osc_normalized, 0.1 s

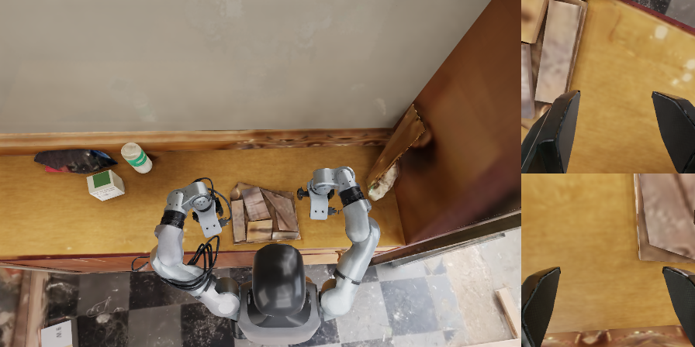R 305 -116 948, 0 0 -100, 5 100 0, 74. L 235 203 947, -16 -7 -98, -36 93 -1, 52. Camera 21 58 1888, 36 -1 -93, 1 -100 1

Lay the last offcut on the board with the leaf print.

done
